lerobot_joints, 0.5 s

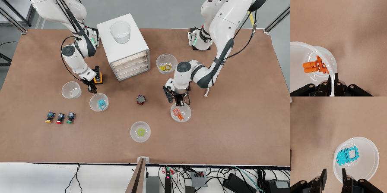R joints 1 3 18 -146 -7 165 -80, 499 -351 134, 26 7 -96, 93 26 27, 34. L joints -14 25 -15 -115 37 148 18, 595 245 119, 29 8 -95, -91 -27 -30, 7. Camera 844 38 1050, -31 -2 -95, -1 100 -2
{"right_j1.pos": 0.6, "right_j2.pos": 3.1, "right_j3.pos": 18.1, "right_j4.pos": -145.8, "right_j5.pos": -7.2, "right_j6.pos": 165.5, "right_j7.pos": -79.8, "right_grip.pos": 38, "left_j1.pos": -14.3, "left_j2.pos": 24.8, "left_j3.pos": -14.7, "left_j4.pos": -115.1, "left_j5.pos": 36.8, "left_j6.pos": 147.9, "left_j7.pos": 17.6, "left_grip.pos": 8}

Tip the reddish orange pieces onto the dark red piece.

{"right_j1.pos": 0.6, "right_j2.pos": 3.1, "right_j3.pos": 18.1, "right_j4.pos": -145.8, "right_j5.pos": -7.2, "right_j6.pos": 165.5, "right_j7.pos": -79.8, "right_grip.pos": 39, "left_j1.pos": -13.2, "left_j2.pos": 23.3, "left_j3.pos": -15.9, "left_j4.pos": -116.6, "left_j5.pos": 34.5, "left_j6.pos": 147.1, "left_j7.pos": 20.0, "left_grip.pos": 8}
